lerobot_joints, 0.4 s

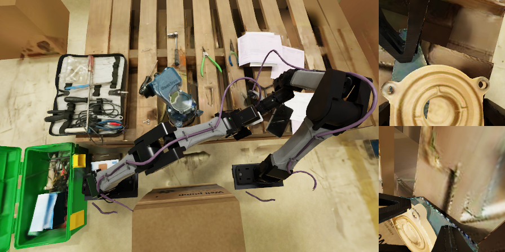R joints -18 122 68 -65 -30 -48, 261 -307 15, -24 61 -75, 27 -70 -66, 0. L joints -69 144 112 -23 1 2, 217 -263 22, 19 -54 -82, -95 -33 -1, 69. Camera 48 11 722, 24 -5 -97, -6 -100 4
{"right_j1.pos": -18.3, "right_j2.pos": 122.1, "right_j3.pos": 68.3, "right_j4.pos": -65.4, "right_j5.pos": -30.4, "right_j6.pos": -47.5, "right_grip.pos": 0, "left_j1.pos": -68.8, "left_j2.pos": 144.4, "left_j3.pos": 112.4, "left_j4.pos": -23.1, "left_j5.pos": 0.5, "left_j6.pos": 1.8, "left_grip.pos": 77}

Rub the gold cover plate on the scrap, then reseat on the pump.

{"right_j1.pos": -18.1, "right_j2.pos": 122.8, "right_j3.pos": 67.8, "right_j4.pos": -63.2, "right_j5.pos": -28.5, "right_j6.pos": -47.4, "right_grip.pos": 0, "left_j1.pos": -67.9, "left_j2.pos": 144.3, "left_j3.pos": 111.2, "left_j4.pos": -23.2, "left_j5.pos": 0.4, "left_j6.pos": 1.9, "left_grip.pos": 62}
